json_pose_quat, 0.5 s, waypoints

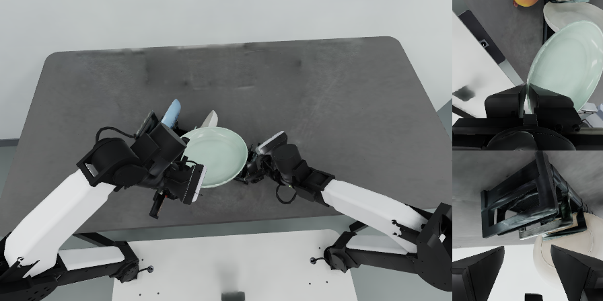R 277 -73 114, 63 47 -61, -51 85 14, 54. L 150 110 262, 19 -32 -93, 86 -40 32, 4. Camera -87 28 859, 47 -2 -88, -4 -100 0
{"right": {"position": [0.277, -0.073, 0.114], "rotation": [0.403, -0.210, 0.873, 0.175], "gripper": 0.054}, "left": {"position": [0.150, 0.110, 0.262], "rotation": [0.190, 0.838, 0.512, 0.000], "gripper": 0.004}}

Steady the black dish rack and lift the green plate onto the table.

{"right": {"position": [0.276, -0.068, 0.116], "rotation": [0.349, -0.025, 0.934, 0.073]}, "left": {"position": [0.129, 0.185, 0.236], "rotation": [0.181, 0.891, 0.408, 0.087], "gripper": 0.000}}
